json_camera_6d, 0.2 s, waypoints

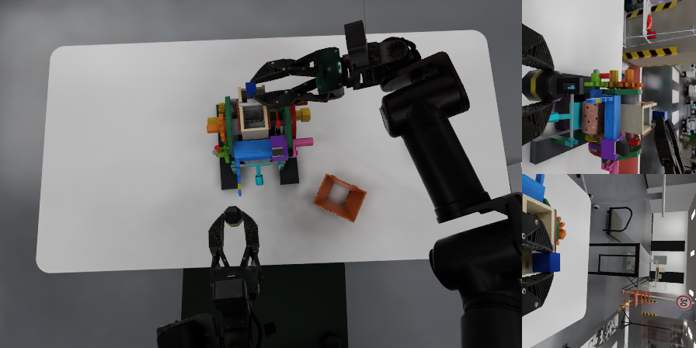R -9 -164 672, -96 12 24, -9 -99 14, 24. L -57 88 710, -9 -81 58, 99 -10 1, 36. Camera 867, -1 -17 -99
{"right": {"position": [-0.009, -0.164, 0.672], "rotation": [-0.255, -0.113, -0.960, -0.092, -0.986, 0.141], "gripper": 0.024}, "left": {"position": [-0.057, 0.088, 0.710], "rotation": [-0.049, -0.581, -0.812, 0.995, -0.102, 0.012], "gripper": 0.036}}

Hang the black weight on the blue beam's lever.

{"right": {"position": [-0.010, -0.164, 0.672], "rotation": [-0.253, -0.114, -0.961, -0.091, -0.986, 0.141], "gripper": 0.011}, "left": {"position": [-0.051, 0.086, 0.705], "rotation": [-0.057, -0.576, -0.815, 0.995, -0.101, 0.001], "gripper": 0.023}}
